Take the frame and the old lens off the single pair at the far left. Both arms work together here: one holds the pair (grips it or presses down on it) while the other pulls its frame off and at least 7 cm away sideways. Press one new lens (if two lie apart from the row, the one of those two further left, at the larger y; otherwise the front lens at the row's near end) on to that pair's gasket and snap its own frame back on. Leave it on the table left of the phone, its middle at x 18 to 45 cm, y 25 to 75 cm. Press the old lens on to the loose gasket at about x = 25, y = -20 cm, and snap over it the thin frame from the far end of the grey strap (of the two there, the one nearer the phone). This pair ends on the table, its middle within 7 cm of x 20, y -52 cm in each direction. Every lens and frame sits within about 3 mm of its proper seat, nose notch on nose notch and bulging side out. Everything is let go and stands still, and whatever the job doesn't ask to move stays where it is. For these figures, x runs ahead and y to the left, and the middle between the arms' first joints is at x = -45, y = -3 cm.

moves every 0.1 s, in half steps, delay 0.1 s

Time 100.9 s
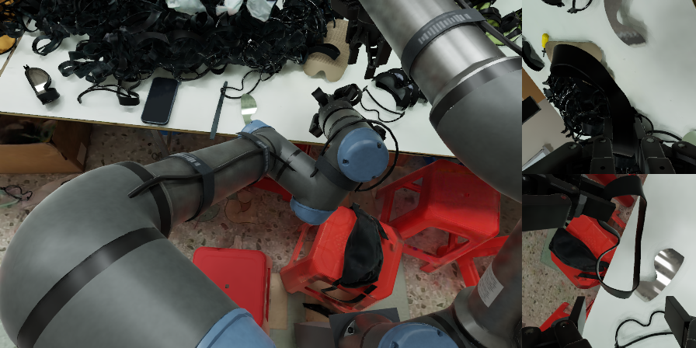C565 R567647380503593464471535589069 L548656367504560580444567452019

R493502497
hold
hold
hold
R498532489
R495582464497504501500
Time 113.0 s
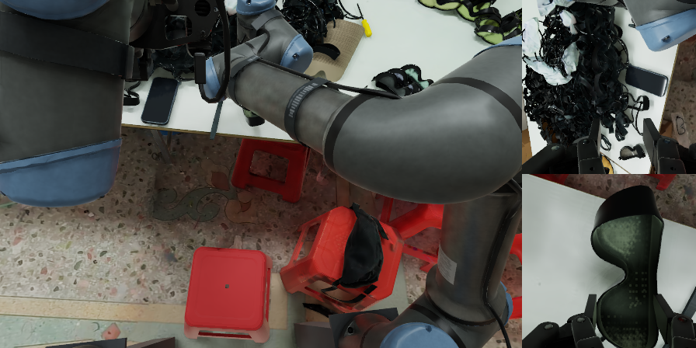C565 R504684388500600499402500478051 L462591343488576564502564423039

R531418471500522500490
R545432455502532501490
R549442452500534500490
R532468467500522500490
R513484488500510500490
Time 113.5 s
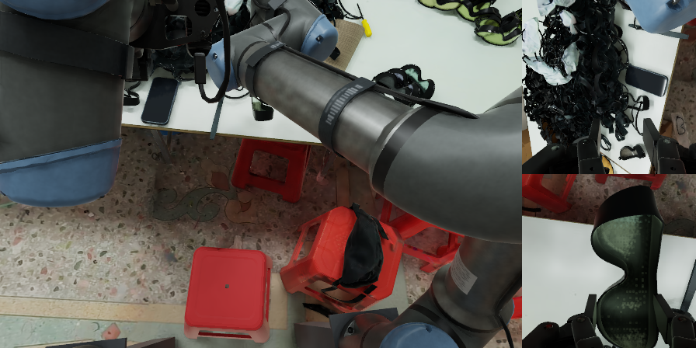C565 R512669380500600499400500497051 L462591343488576564502564423039

hold
hold
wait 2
R502498501
R510500502500506500490
R520502503500514500490
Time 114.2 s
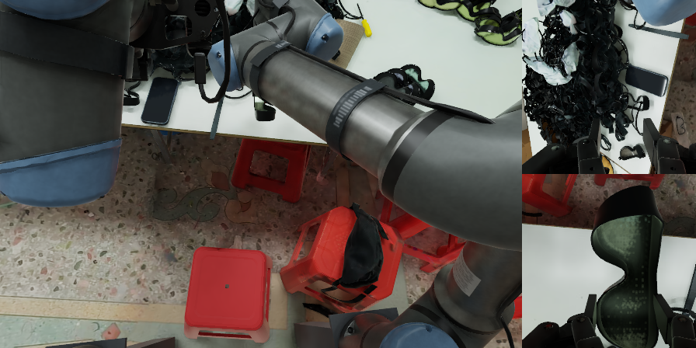C565 R513668380500600499400500500051 L462591343488576564502564423039

R531502508500526500490
R539502509500532500490
R550504511500540500490
R556506511501546498490
R564508512501554498490
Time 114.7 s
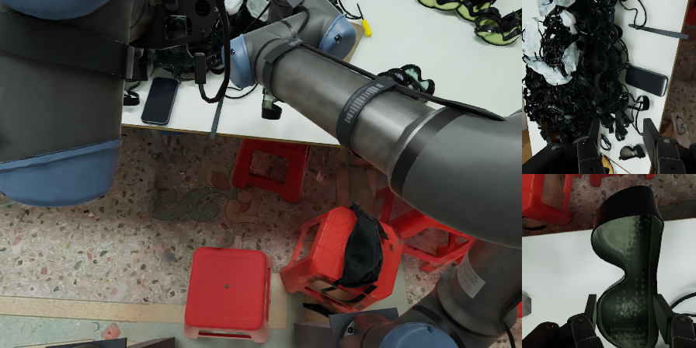C565 R521669381500600499403500522051 L462591343488576564502564423039

R570508512501558498490
R579508511500562500490
R583508508500566500490
R586508505500570500490
R588508504500572500490
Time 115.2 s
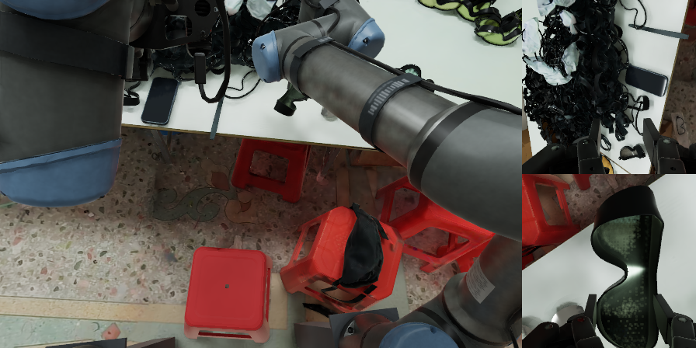C565 R538671384501600499424501565051 L462591343488576564502564423039

R591508503500574500490
R592510499501576498490
R591510497501576498490
R592510495501576498490
R591508492502576501490
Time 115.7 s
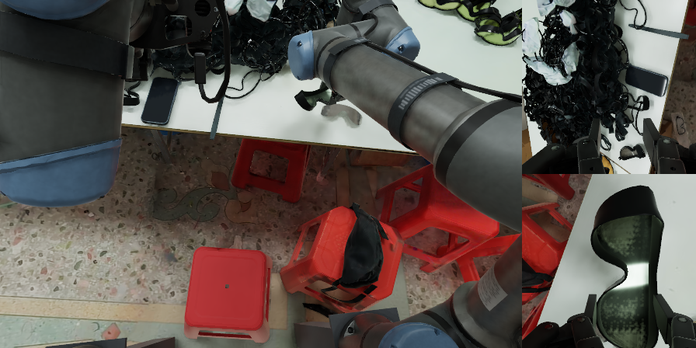C565 R558673384501600499473501596051 L462591343488576564502564423039

R588510489502574501490
R584508488500572500490
R580508486500568500490
R577508485500566500490
R570508484501562498490
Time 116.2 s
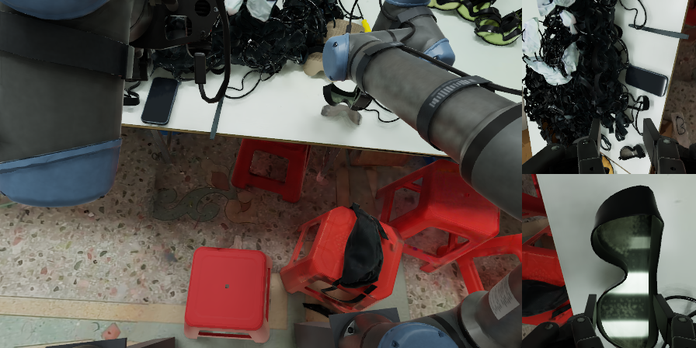C565 R577675381501600499530501595051 L462591343488576564502564423039

R564508484500556500490
R558506484500550500490
R551506485500544500490
R541504488501538498490
R536504490501532498490
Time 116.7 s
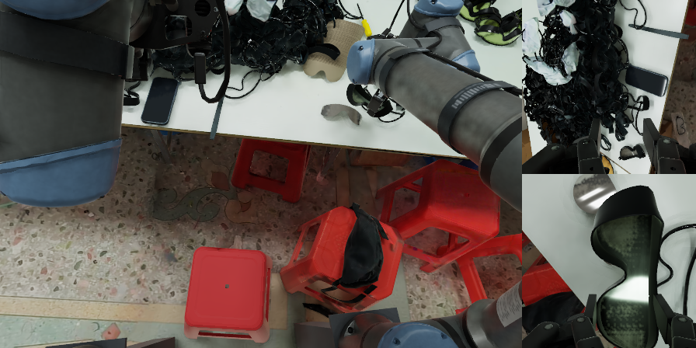C565 R591677378501600499566500575051 L462591343488576564502564423039

R527502491500524500490
R517500496500514500490
R506500496
hold
hold
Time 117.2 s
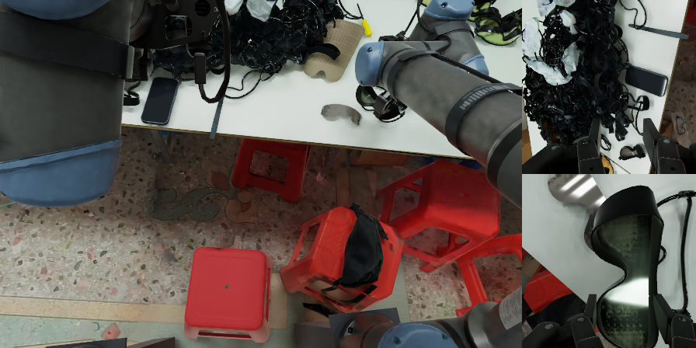C565 R595677376501600499576500566051 L462591343488576564502564423039

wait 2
R523528524498498499490
R566580562496494499490
R584606576494492498490
R557574546496494499490
R516526513
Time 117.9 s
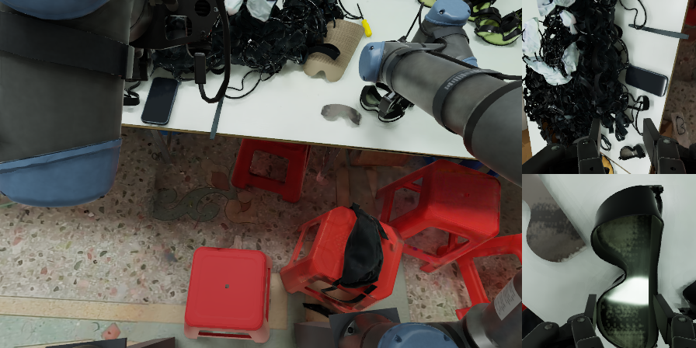C565 R605689386502600497573500568051 L462591343488576564502564423039

hold
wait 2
R500504500
R500506500
R500508500
R500508500
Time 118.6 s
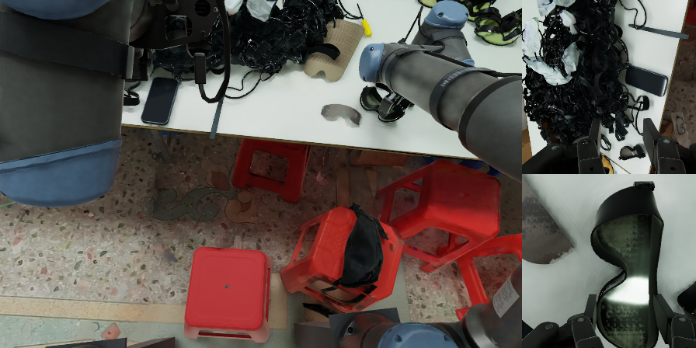C565 R606691386502600497573500568051 L462591343488576564502564423039

R500508500
R500506500
R501506498
R499506497
R499508497
